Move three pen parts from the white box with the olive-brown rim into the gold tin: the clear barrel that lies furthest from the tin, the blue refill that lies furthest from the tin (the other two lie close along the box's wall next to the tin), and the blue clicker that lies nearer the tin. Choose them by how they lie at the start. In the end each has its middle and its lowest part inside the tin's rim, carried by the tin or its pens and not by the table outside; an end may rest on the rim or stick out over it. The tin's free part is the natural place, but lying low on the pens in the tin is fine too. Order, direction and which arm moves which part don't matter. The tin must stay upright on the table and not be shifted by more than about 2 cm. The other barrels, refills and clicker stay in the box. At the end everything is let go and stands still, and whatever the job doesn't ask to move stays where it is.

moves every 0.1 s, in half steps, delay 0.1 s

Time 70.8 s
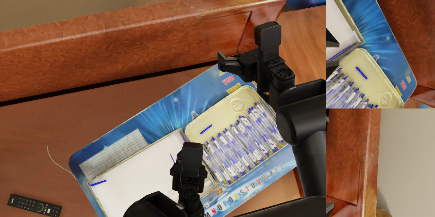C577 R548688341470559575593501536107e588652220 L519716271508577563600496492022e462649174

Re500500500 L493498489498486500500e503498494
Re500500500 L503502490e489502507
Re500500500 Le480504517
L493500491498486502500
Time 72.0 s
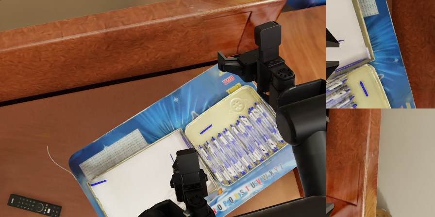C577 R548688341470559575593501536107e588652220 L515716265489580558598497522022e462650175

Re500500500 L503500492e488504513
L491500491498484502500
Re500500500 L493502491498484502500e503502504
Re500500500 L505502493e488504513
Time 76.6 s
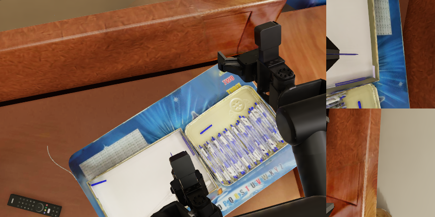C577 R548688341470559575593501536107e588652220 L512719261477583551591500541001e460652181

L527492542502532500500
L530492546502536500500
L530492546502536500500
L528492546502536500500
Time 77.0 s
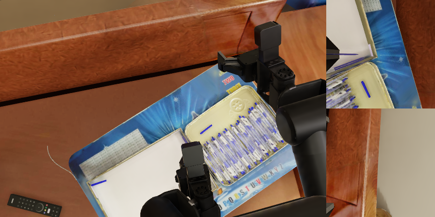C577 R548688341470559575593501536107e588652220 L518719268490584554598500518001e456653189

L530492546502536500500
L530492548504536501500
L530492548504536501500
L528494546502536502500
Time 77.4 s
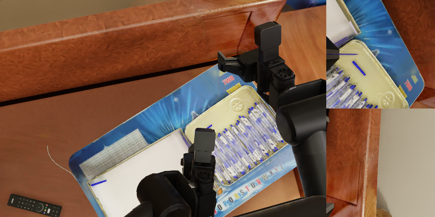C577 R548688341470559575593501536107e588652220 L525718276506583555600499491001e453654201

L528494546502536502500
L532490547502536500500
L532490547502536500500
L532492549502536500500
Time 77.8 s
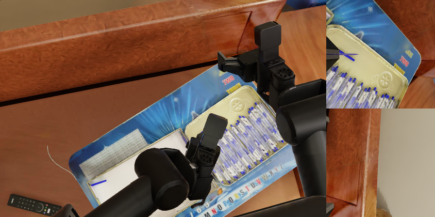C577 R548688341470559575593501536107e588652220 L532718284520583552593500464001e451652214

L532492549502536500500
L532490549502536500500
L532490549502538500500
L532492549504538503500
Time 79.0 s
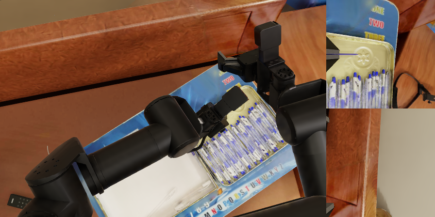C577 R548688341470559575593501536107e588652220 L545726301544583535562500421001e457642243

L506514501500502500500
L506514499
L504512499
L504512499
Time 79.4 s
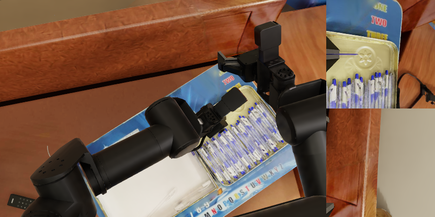C577 R548688341470559575593501536107e588652220 L545729301544583534561500421001e459643243

L504508499
L504502499
L504500499
hold
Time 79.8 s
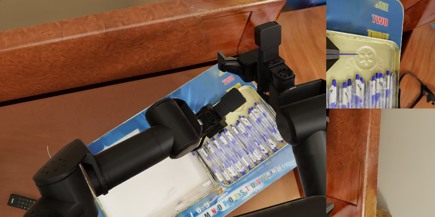C577 R548688341470559575593501536107e588652220 L545730301544583534561500421001e460643243

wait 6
L500498500500502500523
L500494500500502500523
L498458500500500500516
L496422501
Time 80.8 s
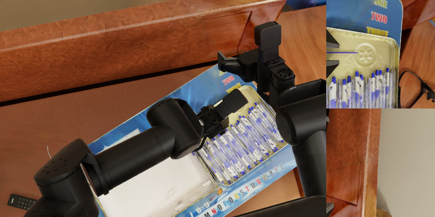C577 R548688341470559575593501536107e588652220 L546729300544584533560500420020e459643242

L483426488503498496500
L468452468504496497500
L460474452500496500500
L465482447498496500500
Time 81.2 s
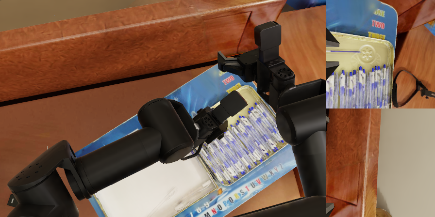C577 R548688341470559575593501536107e588652220 L541717295544583535562501421022e449642240

L463490447500494498500
L457500440
L474500464
L474498464500496500500
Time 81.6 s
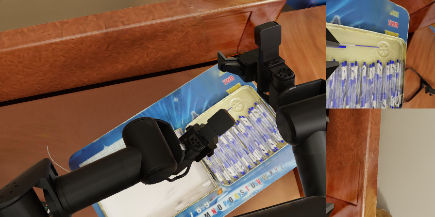C577 R548688341470559575593501536107e588652220 L534716284543583536564500423022e440644231

L466496451500494500500
L458500438498494500500
L475498462e473502458
L475500460e473500456
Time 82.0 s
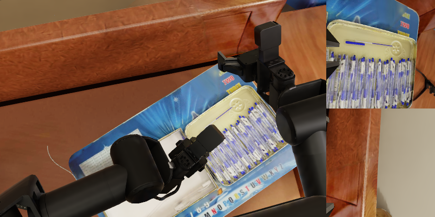C577 R548688341470559575593501536107e588652220 L527716275541583537566501425022e433643223

L464496453500496498500
L455500442500494498500
L474498464
L475500460498496500500
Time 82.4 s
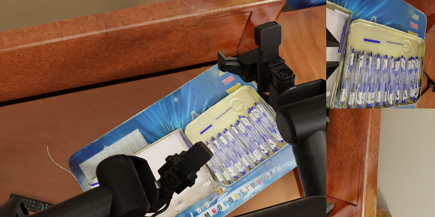C577 R548688341470559575593501536107e588652220 L521716265541583538568500427022e426642214

L466496453
L456502438500496502500
L473500460
L475500460498496500500
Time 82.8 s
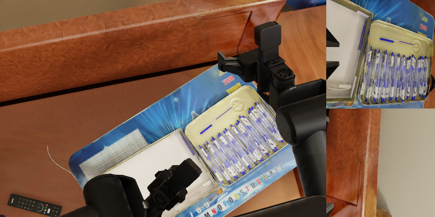C577 R548688341470559575593501536107e588652220 L514716256540583539570500429022e420639207

L464496453
L456502436500496500500
L473500460
L475510460
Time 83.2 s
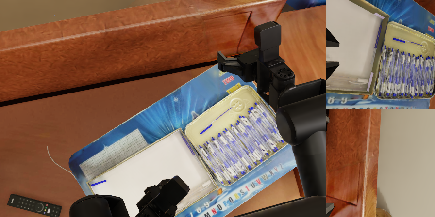C577 R548688341470559575593501536107e588652220 L508716246539583541572500431022e414634200

L471512460
L466518449498498502500e483478461
L473514460e488482466
L483508480
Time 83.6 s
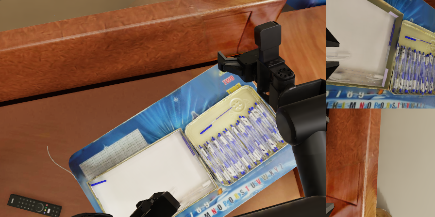C577 R548688341470559575593501536107e588652220 L503718238539583541572500431023e411631195

L491516495
L497522504
L500522502
L500516502
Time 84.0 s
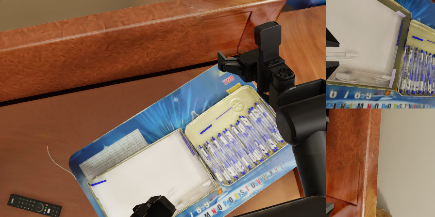C577 R548688341470559575593501536107e588652220 L501722236538583541573501431023e411630193

L500514500
L502514500
L502514500
L502512502
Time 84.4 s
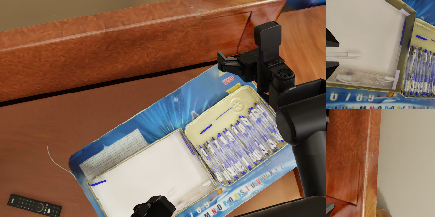C577 R548688341470559575593501536107e588652220 L501725236538583541573501431023e412632193

L502508502
hold
hold
hold
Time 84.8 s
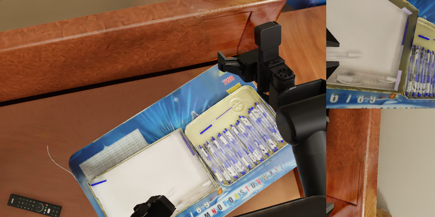C577 R548688341470559575593501536107e588652220 L501727236538583541573501431023e413632193

hold
L502510500500500498494
L502520500500502500494
L498520498500502502489
L500510500500500500490
L498504502500500500492
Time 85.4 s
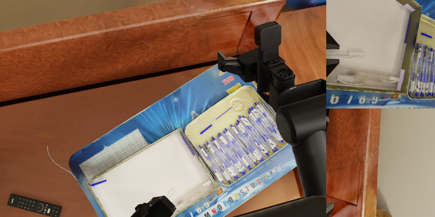C577 R548688341470559575593501536107e588652220 L501730236539583541572500431013e414633193

L498502502500500500494
L496502501500500500495
L496502501500500500495
L496490501500500502495
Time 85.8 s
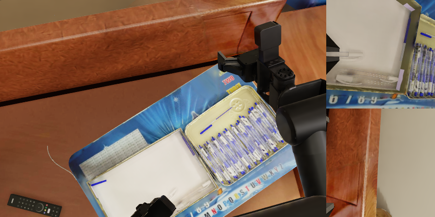C577 R548688341470559575593501536107e588652220 L502730236539583541572500431007e414633193

L496478499500500502504
L499448504
L497428506
L499450508
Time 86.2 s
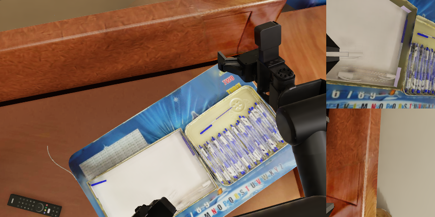C577 R548688341470559575593501536107e588652220 L501723235538583540572500431007e412631193

L501482508
L497498504
L497498506
L499498506
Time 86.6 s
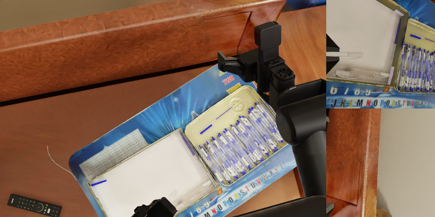C577 R548688341470559575593501536107e588652220 L501719236539583540572500431007e410629193

L499498506
L499498504
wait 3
L517498524
L536496547500504500500
L538494549
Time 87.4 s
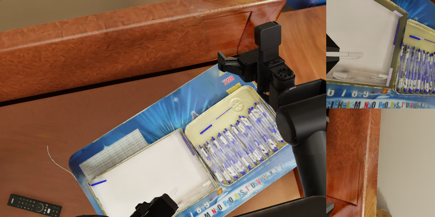C577 R548688341470559575593501536107e588652220 L503719239538583540572500430007e412631194

L536496549
L542500552500504500500
L546494563
L545494560502504498500
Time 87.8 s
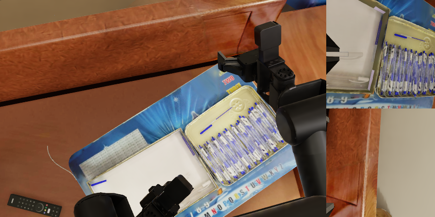C577 R548688341470559575593501536107e588652220 L511718249540583539570500429007e418637201

L547496561500506498500
L547496561
L546494563502504500500e550528535
L547496559e552526535
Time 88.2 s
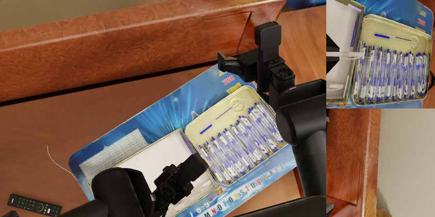C577 R548688341470559575593501536107e588652220 L520718261541583538568500426007e426643210

L545496560500504500500
L545496558
L546496563502504500500
L547496559500506500500
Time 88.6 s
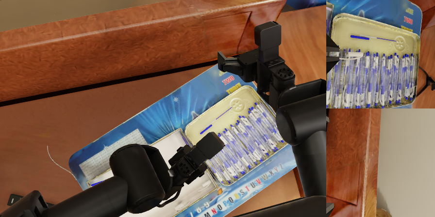C577 R548688341470559575593501536107e588652220 L529717273542583537565500424007e436646219

L545496560
L545496560502504500500
L547496557500506500500
L545506556
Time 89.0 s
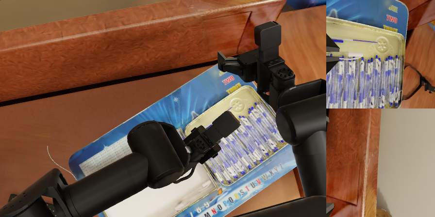C577 R548688341470559575593501536107e588652220 L538716285544583535563500422007e446647229

L543516554502504500500e556496538
L538520547
L523512525500504500500
L511522509
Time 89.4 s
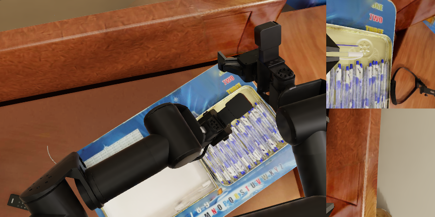C577 R548688341470559575593501536107e588652220 L546719296545583535561500421007e456646236

L504534503
L504536497
L507528495
L507524493
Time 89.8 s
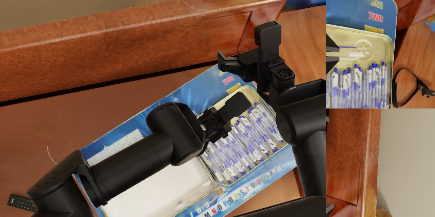C577 R548688341470559575593501536107e588652220 L547724297545582535561501421007e458646237

L507520495
L505518495
L505518495
L507518495
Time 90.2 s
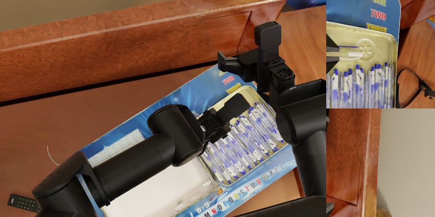C577 R548688341470559575593501536107e588652220 L547728298545582535561500421007e460646237

L507516495
L505510493
L505504493e501496506
L505502495e501496508
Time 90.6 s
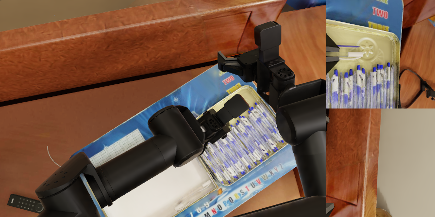C577 R548688341470559575593501536107e588652220 L547730297545582534561500421007e461646237

hold
hold
L501502496
L501502496
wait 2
L500500498500500502514
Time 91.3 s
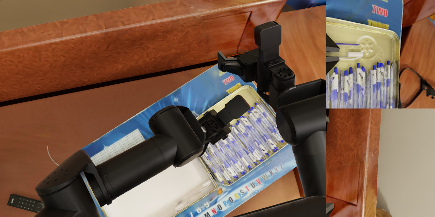C577 R548688341470559575593501536107e588652220 L548730297545582534560500420007e461645238

L500498498500500502508
L502484498
L502468500
L490434499
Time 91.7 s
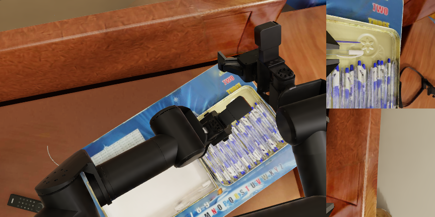C577 R548688341470559575593501536107e588652220 L548728296544583533560500420016e459645238

L479410493
L456410478
L436420461
L440452462
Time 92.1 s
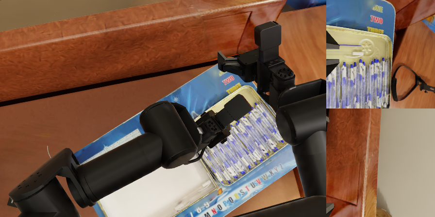C577 R548688341470559575593501536107e588652220 L541713292544583534560501420016e450644236

L463472475
L472486482
L476490487
L479492489
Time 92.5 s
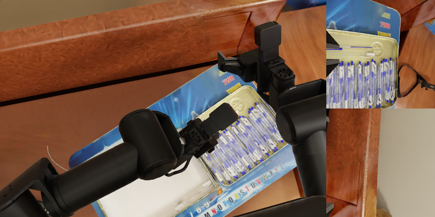C577 R548688341470559575593501536107e588652220 L534707286545583534560500420016e440644231

L483492492
L487492494
L487494494
L487494494
